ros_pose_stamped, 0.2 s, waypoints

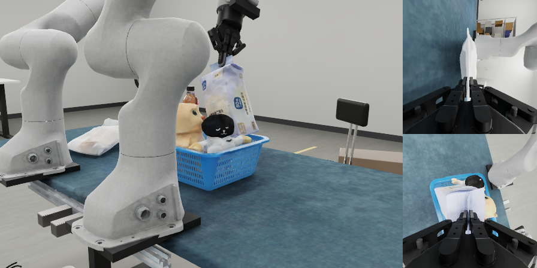R 385 -99 318, -43 -22 -88, -89 25 37, 4. L 371 404 71, -94 -22 -24, -24 -6 97, 5. Camera -433 -838 342, 69 70 -21, 71 -70 0
right_pose: {position: {x: 0.3848, y: -0.0995, z: 0.3183}, orientation: {x: 0.612, y: -0.751, z: -0.051, w: 0.244}}
right_gripper: {position: 0.0036}
left_pose: {position: {x: 0.3711, y: 0.4039, z: 0.0713}, orientation: {x: 0.619, y: -0.488, z: -0.382, w: 0.482}}
left_gripper: {position: 0.0049}

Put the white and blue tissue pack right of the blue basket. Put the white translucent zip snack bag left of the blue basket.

right_pose: {position: {x: 0.3804, y: -0.0973, z: 0.3462}, orientation: {x: 0.617, y: -0.747, z: -0.072, w: 0.238}}
right_gripper: {position: 0.0000}
left_pose: {position: {x: 0.3711, y: 0.4039, z: 0.0712}, orientation: {x: 0.618, y: -0.489, z: -0.382, w: 0.483}}
left_gripper: {position: 0.0000}
